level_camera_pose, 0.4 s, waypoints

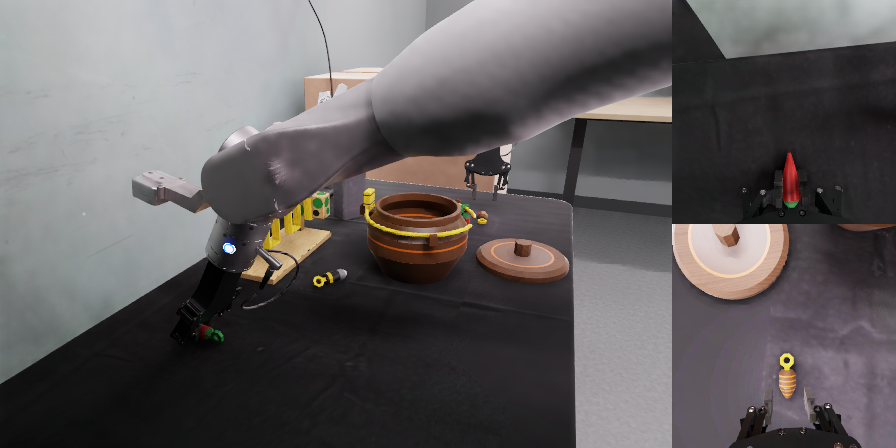R 300 304 935, -10 94 -33, -96 -1 28, 33. L -183 349 530, -44 87 24, 48 0 88, 16. Camera 364, -1 37 93, 100 2 0
R575576484490594467404499528033 L454587383456587524548500588016

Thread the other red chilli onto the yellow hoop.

R575576484490594467404499528034 L464578382457586527563507578000
